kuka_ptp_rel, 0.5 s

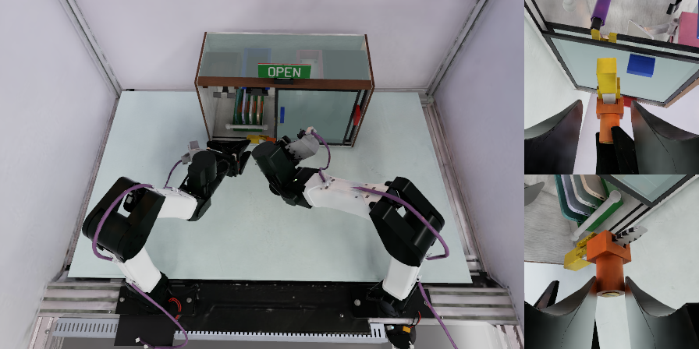R joints 50 103 66 2 45 74, 382 8 151, 92 0 -40, -30 -68 -68, 23. L joints -27 98 34 51 -4 -95, 400 78 142, 90 -37 -21, 22 -2 98, 43. Camera -169 6 955, 51 2 -86, 2 -100 -2

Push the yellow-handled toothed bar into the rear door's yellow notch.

R: PTP_REL {A1 -0.11, A2 -0.08, A3 -0.16, A4 0.06, A5 -0.09, A6 -0.09}
R: GRIP(0.0)
L: PTP_REL {A1 -0.54, A2 0.54, A3 0.59, A4 -0.64, A5 -1.87, A6 -0.88}
L: GRIP(44.0)
